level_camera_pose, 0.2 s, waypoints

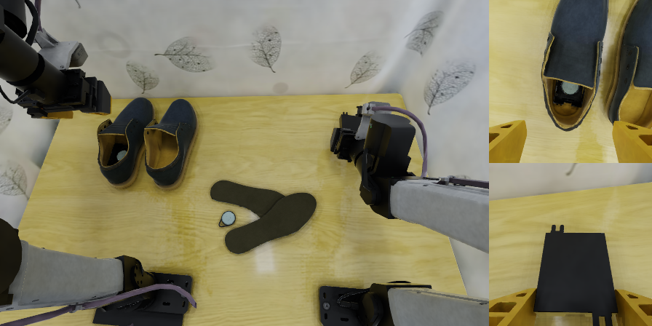R 246 512 301, 12 59 80, 99 1 -16, 53. L -321 364 278, -5 98 18, 99 3 10, 60. Camera 562, -4 91 41, 100 4 0
R561628325512559580599501484053 L420591320495598518599503510060

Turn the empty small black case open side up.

R552621326499570571595523479050 L420591320495598518599503510059
